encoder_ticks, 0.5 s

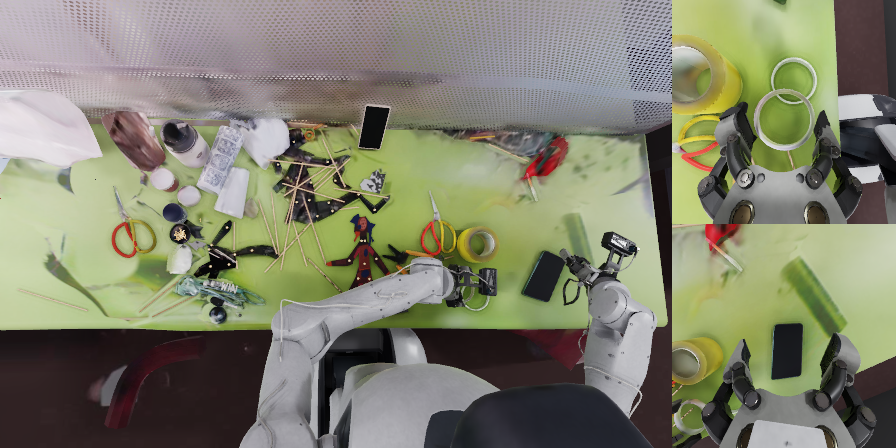R joints -112 -53 126 -116 -47 19 66, 322 -542 131, 51 -27 -82, -46 -89 0, 104. L joints 47 -93 -16 -76 57 -25 -47, 248 -236 62, -10 -66 -75, -99 9 5, 85. Camera 294 195 1110, 13 -7 -99, -1 -100 7
769,1443,3477,723,1510,2265,2794,104,2580,990,1867,1179,2691,1763,1515,85

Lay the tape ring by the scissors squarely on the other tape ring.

769,1443,3477,723,1510,2265,2794,103,2637,856,1919,1296,2835,1889,1580,79
